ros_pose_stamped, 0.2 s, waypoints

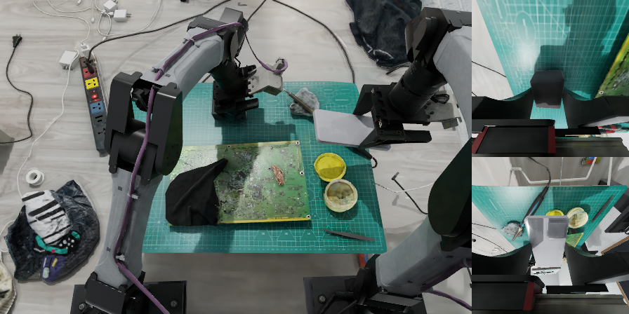R 308 -244 139, -3 7 -100, -100 3 4, 72. L 446 21 25, 0 -32 -95, -100 3 -1, 58. Camera -15 9 721, 42 1 -91, -3 -100 -2
right_pose: {position: {x: 0.3077, y: -0.2437, z: 0.1394}, orientation: {x: -0.696, y: 0.717, z: 0.039, w: 0.014}}
right_gripper: {position: 0.0719}
left_pose: {position: {x: 0.4464, y: 0.0208, z: 0.0250}, orientation: {x: 0.687, y: -0.708, z: 0.116, w: 0.114}}
left_gripper: {position: 0.0577}

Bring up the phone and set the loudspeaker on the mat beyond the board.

right_pose: {position: {x: 0.3077, y: -0.2439, z: 0.1395}, orientation: {x: -0.697, y: 0.716, z: 0.038, w: 0.013}}
right_gripper: {position: 0.0315}
left_pose: {position: {x: 0.4413, y: 0.0234, z: 0.0158}, orientation: {x: 0.691, y: -0.705, z: 0.106, w: 0.117}}
left_gripper: {position: 0.0171}
